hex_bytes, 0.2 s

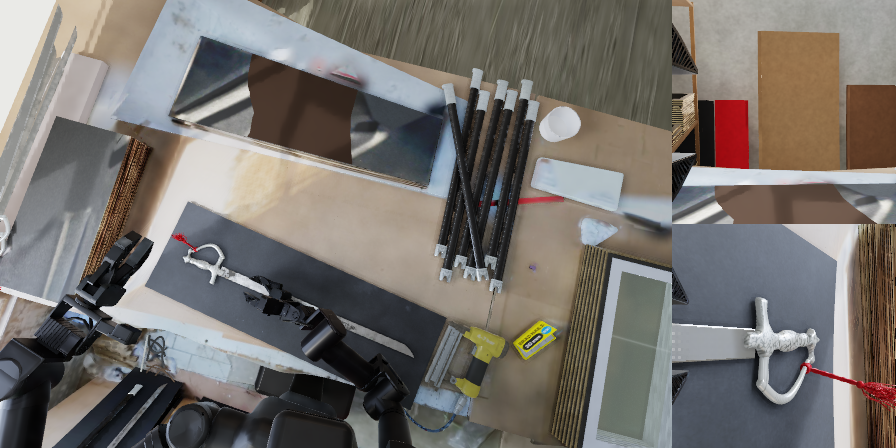R -292 1145 -81, -79 52 32, 38 1 93, 45. L -454 767 55, 48 18 86, -7 98 -17, 54. Camera 1190, 0 99 12, 100 0 0

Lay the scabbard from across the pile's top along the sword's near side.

8C48B95EA7A97F783E8CD800800800800800800793
